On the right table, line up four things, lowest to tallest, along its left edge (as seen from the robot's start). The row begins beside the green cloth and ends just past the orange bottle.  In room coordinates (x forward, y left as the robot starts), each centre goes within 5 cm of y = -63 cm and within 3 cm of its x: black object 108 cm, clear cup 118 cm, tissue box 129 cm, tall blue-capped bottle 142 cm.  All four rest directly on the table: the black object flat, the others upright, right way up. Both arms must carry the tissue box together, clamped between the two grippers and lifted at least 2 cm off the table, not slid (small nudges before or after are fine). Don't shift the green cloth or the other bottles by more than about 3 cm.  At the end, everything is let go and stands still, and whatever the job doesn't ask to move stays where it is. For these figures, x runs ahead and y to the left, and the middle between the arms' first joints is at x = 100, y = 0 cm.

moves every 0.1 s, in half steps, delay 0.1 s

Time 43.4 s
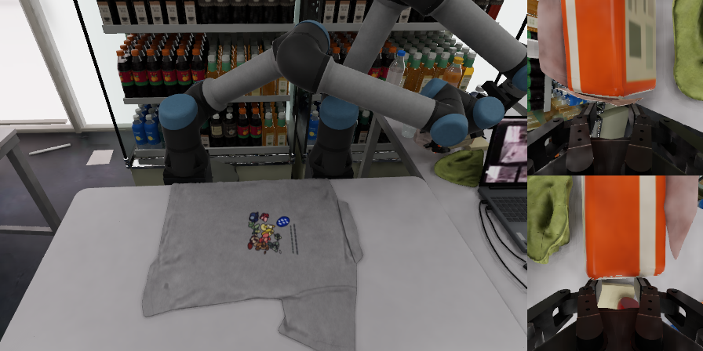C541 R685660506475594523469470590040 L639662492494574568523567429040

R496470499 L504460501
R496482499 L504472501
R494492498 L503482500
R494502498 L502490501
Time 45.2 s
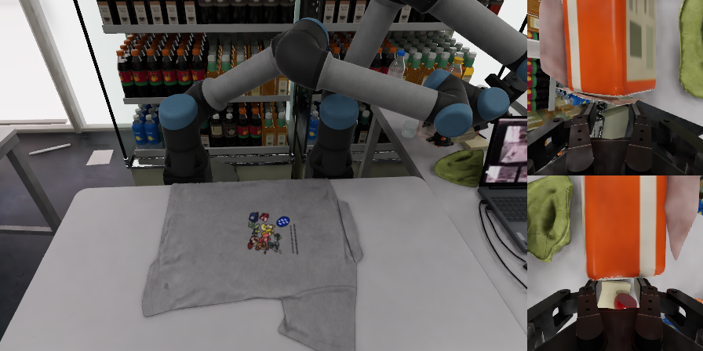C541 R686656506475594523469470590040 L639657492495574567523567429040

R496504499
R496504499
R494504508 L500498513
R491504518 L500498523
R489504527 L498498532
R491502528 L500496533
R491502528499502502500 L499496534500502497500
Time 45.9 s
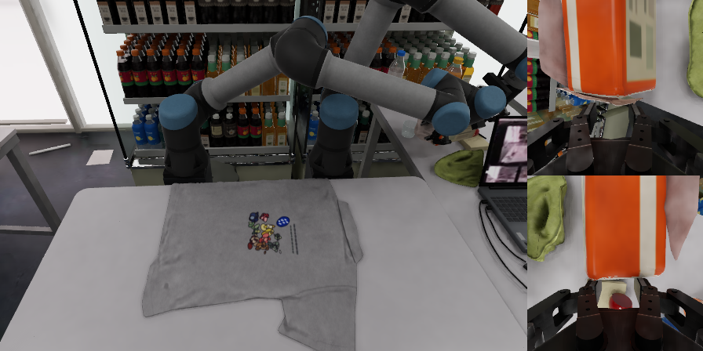C541 R685656510475594523469470590040 L638658495494574567523567429040

R491502528 L499494534
R491502528 L499494534
R492502527 L499492534
R492504527500502503500 L499494534
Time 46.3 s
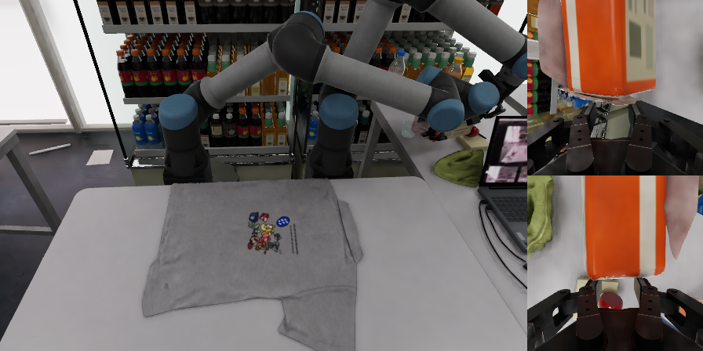C541 R684656515475594523470470591040 L637658501495574567522566428040

R489504527 L499494534501502496500
R491504528 L499494534
R489504527499502502500 L497492533
R491504528 L499492534501502498500
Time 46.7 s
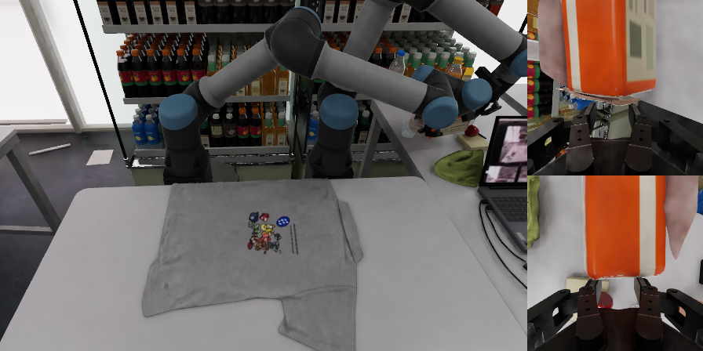C541 R684656520475594523471470591040 L636658506496574567522566428040

R489504527 L497492533
R491502528 L499494534
R489504527500502503500 L497492533500502497500
R491504528 L499494534
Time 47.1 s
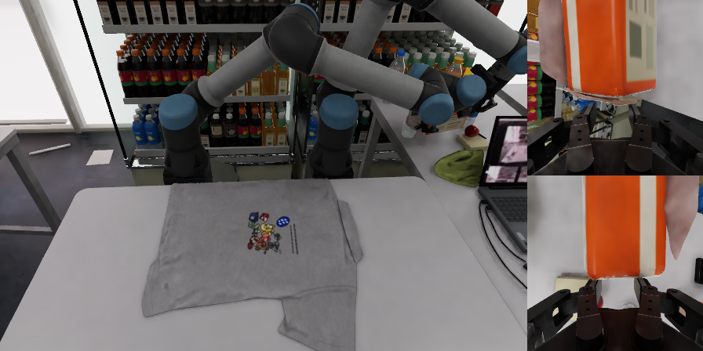C541 R683656525476594523471470591040 L635658512497574567521566428040

R492504527 L499492534
R492504527499502502500 L499492534500502497500
R489504527 L497492533
R489504527500504503500 L497494533501504498500
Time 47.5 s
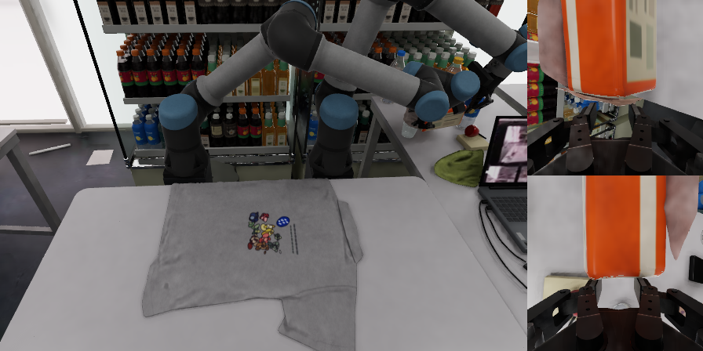C541 R682655530476594523473470592040 L635658517498574567520566428040

R489504527 L500494533
R492504527 L500492533
R491504528499502502500 L498492532
R489506527 L497492533501502496500
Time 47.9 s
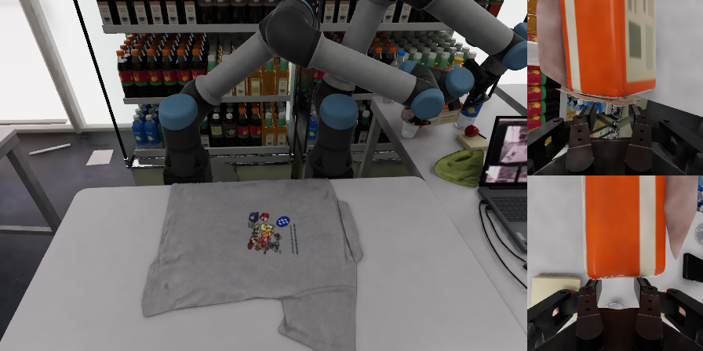C541 R681655534476594524474470592040 L634658523498574567519566428040

R489506527 L497492533
R490504525500502503500 L497492533501504496500
R489504527 L498492532
R490506525 L500492533
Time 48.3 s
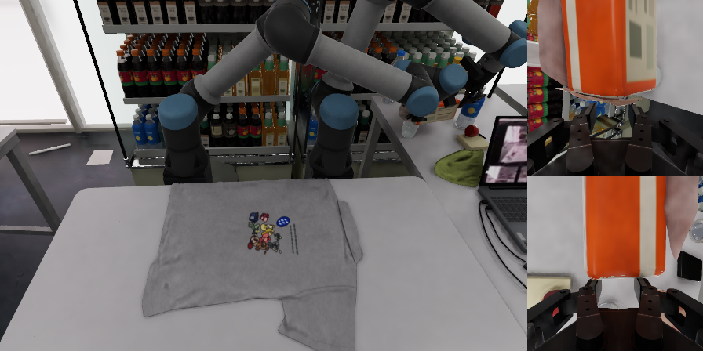C541 R681655539477594524475470592040 L633657528500574567518566427040

R491506528499502502500 L500492533500502497500
R490506525 L500492533
R489506527500504503500 L498492532500504497500
R488506526 L498492532
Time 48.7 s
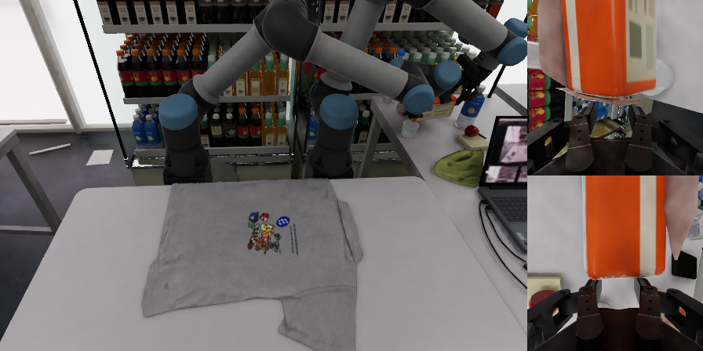C541 R680655544478594524477471593040 L632658534501574567517566427040

R489508527499504504500 L498492532
R489508527 L498492532501502498500
R489508527 L498492532
R488506526500502503500 L498490532501504496500
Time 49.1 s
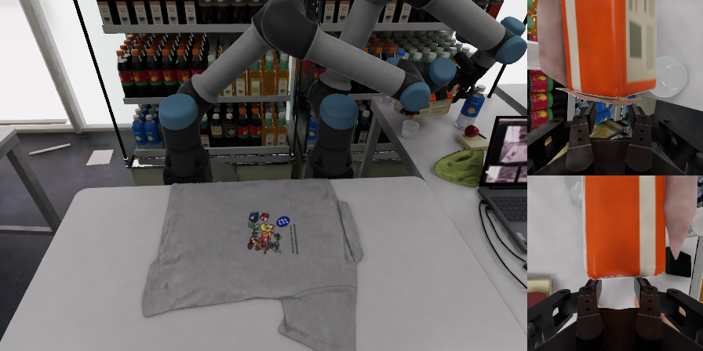C541 R679655549478594525479470593040 L631657540501574567515566427040

R489506524 L498492532
R489508524500504503500 L498494532501504496500
R489512527 L500496530
R489514527 L500498530501504498500
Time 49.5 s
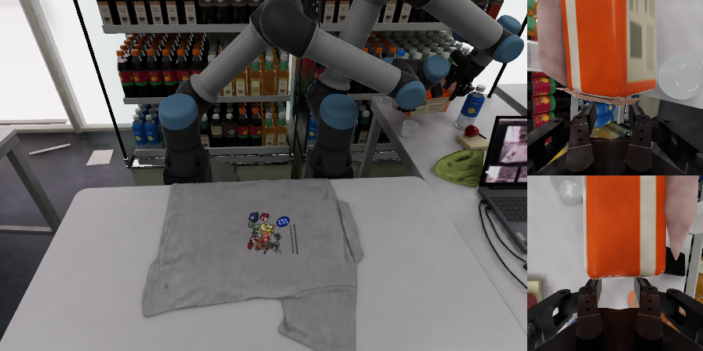C541 R679655554478594526481470593040 L630658546503574567514566426040

R488516526499502502500 L500498530
R488520521 L500508526
R488528519499504504500 L500514523500502497500
R490534513 L502522514
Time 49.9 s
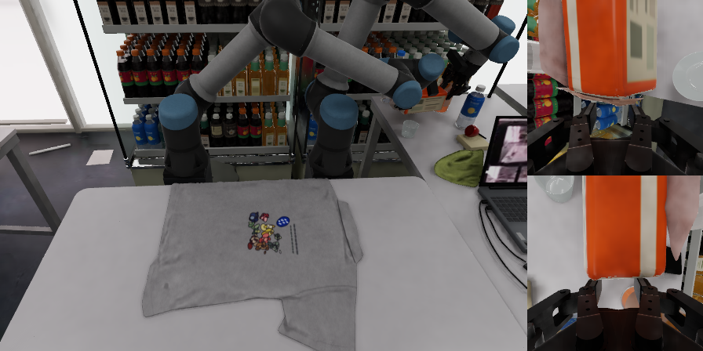C541 R678656557480594526482470594040 L629659550504574567513566426040

R488536509 L501526511
R489538504 L502530504
R490540503 L503532502
R490542500 L503534500
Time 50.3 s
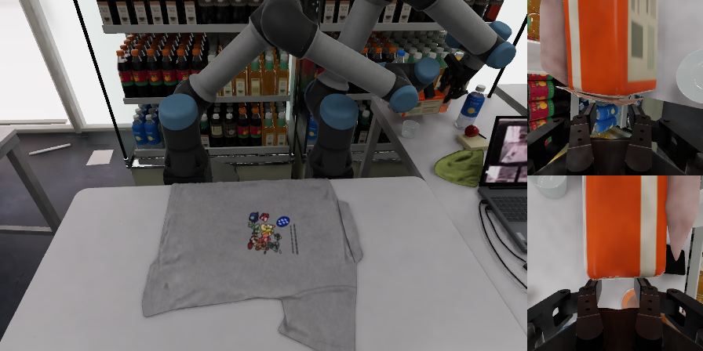C541 R678661559479594526483470594040 L629663552505574567513566426040

R490540500 L503536500
R489540501 L503536500
R490540500 L503536500
R490536500 L503534500
